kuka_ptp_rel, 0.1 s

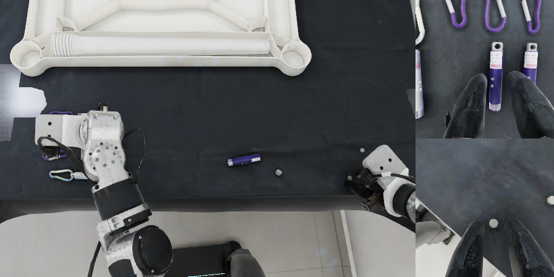R joints -17 -91 44 13 66 -2 31, 232 -314 18, 47 33 -82, 57 -82 0, 19. L joints -67 -15 48 20 -35 21 75, 364 171 29, 25 33 -91, 97 -12 23, 21. Camera 149 -8 719, 26 -5 -96, -11 -99 3

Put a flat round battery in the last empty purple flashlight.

R: GRIP(19.4)
L: PTP_REL {A1 -0.42, A2 -0.47, A3 -0.29, A4 -0.96, A5 -0.04, A6 1.46, A7 1.25}
L: GRIP(21.8)
